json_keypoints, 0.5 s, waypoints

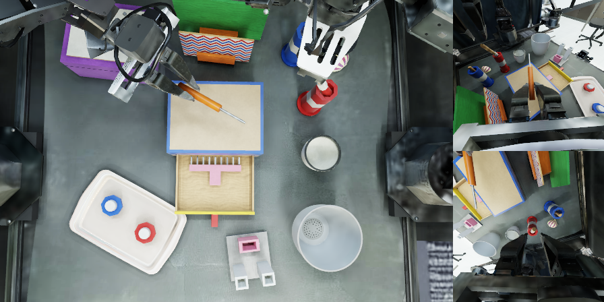R 188 -155 232, -1 -1 -100, 91 -43 -1, 26. L 139 42 181, -46 -74 -50, -85 53 0, 12. Camera -5 -1 700, 8 -3 -100, 0 -100 3
{"right": {"points": [189.3, -153.5, 352.2, 167.2, -145.1, 232.4, 208.7, -164.5, 232.1]}, "left": {"points": [194.3, 130.1, 241.2, 125.8, 50.1, 181.5, 153.2, 33.1, 181.5]}}

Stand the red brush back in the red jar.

{"right": {"points": [189.5, -154.2, 323.0, 167.2, -145.5, 203.1, 209.2, -165.2, 202.9]}, "left": {"points": [194.4, 130.1, 241.1, 130.9, 47.0, 181.5, 147.9, 36.4, 181.5]}}
